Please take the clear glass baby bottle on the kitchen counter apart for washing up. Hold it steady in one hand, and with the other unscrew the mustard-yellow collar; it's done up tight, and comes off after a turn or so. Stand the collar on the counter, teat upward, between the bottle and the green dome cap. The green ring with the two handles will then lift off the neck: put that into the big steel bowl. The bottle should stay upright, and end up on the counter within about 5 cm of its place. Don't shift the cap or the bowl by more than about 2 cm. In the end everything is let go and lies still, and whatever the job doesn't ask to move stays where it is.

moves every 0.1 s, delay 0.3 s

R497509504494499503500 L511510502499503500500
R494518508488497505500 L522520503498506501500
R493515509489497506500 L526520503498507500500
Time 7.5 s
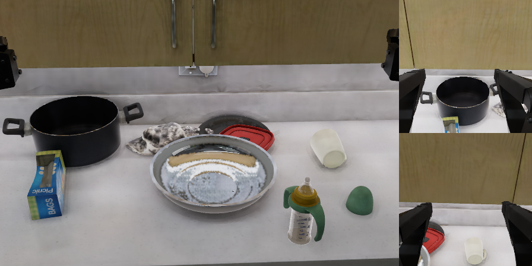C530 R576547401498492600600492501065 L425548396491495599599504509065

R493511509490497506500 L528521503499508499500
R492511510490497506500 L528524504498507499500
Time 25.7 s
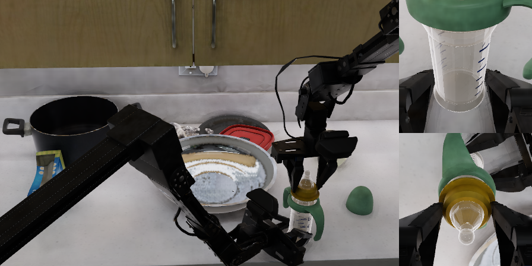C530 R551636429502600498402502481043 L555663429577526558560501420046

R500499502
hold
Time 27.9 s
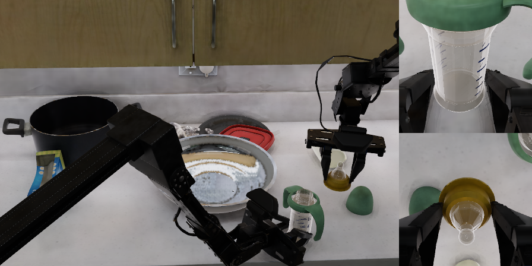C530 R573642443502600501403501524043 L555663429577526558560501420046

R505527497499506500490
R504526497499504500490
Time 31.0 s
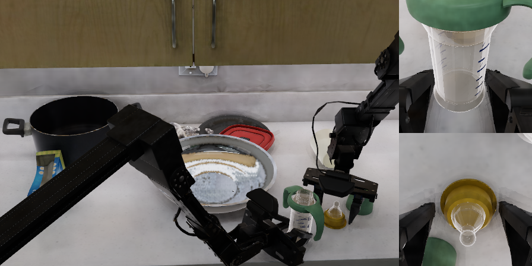C530 R575666442502600498409502540059 L555663429577526558560501420046

R494431493508484499500
R486439480508483498500
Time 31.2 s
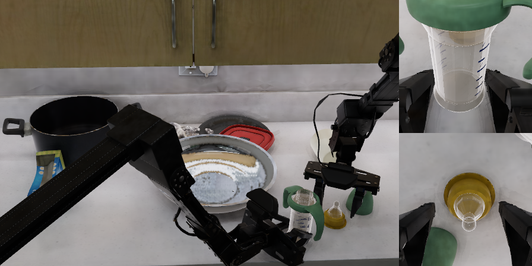C530 R574659442502600500407502537059 L555663429577526558560501420046

R478447469507482498500
R471465465507483499500
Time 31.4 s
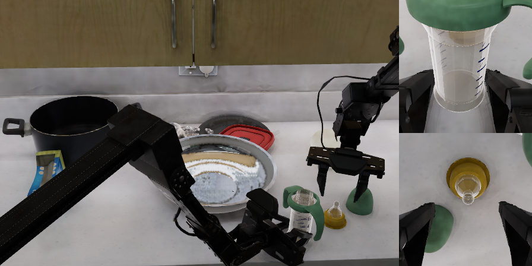C530 R574648441502600504404501529059 L555663429577526558560501420046

R471480465507485499500
R473490465506486499500
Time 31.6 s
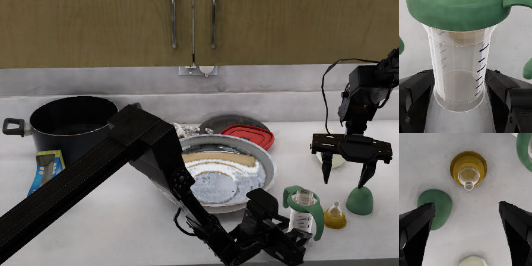C530 R573638437502600508402501520059 L555663429577526558560501420046

R473499466505486499500
R474506467505486499500
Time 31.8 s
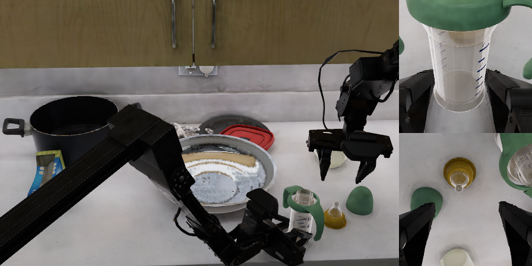C530 R568633431502599512401500511059 L555663429577526558560501420046

R476510470505487499500
R483515483504489499500
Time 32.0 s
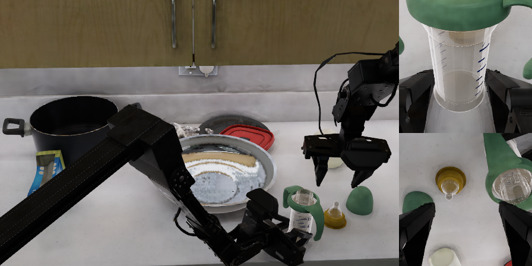C530 R564632425501599515400500504059 L555663429577526558560501420046

R490519492503492499500
R495521497501494499500
